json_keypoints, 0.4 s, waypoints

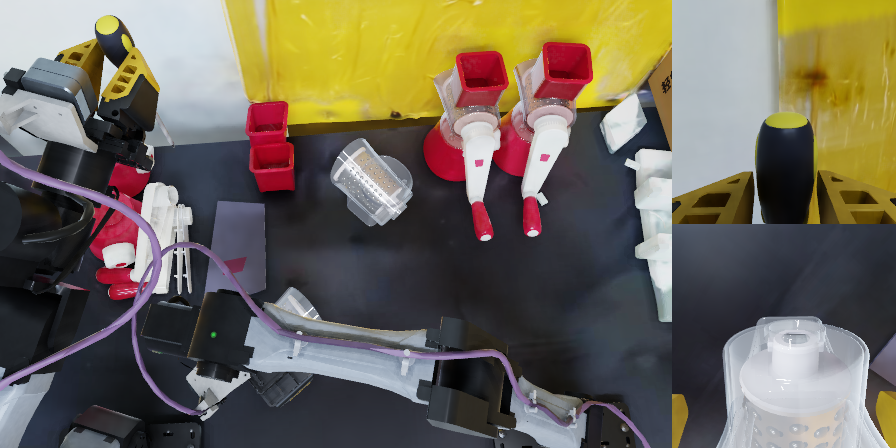R 123 105 99, 7 -8 -99, 78 62 0, 93. L 333 196 493, 93 -31 18, -32 -95 0, 27. Camera 9 15 969, 32 -1 -95, -4 -100 0
{"right": {"points": [114.9, 115.1, 218.0, 79.1, 70.2, 98.4, 167.8, 140.2, 99.0]}, "left": {"points": [221.4, 233.7, 471.3, 325.8, 173.7, 493.1, 340.8, 218.7, 493.2]}}

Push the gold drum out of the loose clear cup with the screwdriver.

{"right": {"points": [120.9, 115.6, 208.8, 84.3, 69.3, 90.0, 173.0, 139.3, 89.1]}, "left": {"points": [221.4, 233.7, 471.4, 330.1, 186.7, 493.3, 336.5, 205.7, 493.3]}}
